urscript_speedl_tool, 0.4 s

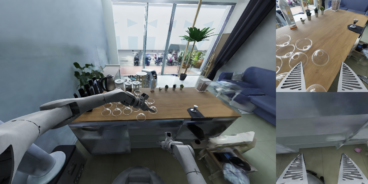R 261 850 381, 2 87 50, 100 0 -4, 119. L 116 556 566, 53 70 47, 67 -1 -75, 119. Base. Camera 657, 1 55 84, 100 -1 0

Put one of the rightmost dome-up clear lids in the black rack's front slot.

speedl(in_tool([0.000, 0.000, 0.000, 0.00, 0.00, 0.00]), a=5) # right
rq_move(2) # right
speedl(in_tool([0.000, 0.000, 0.000, 0.00, 0.00, 0.00]), a=5) # left
rq_move(2) # left
set_base([0.046, -0.019, -0.004])
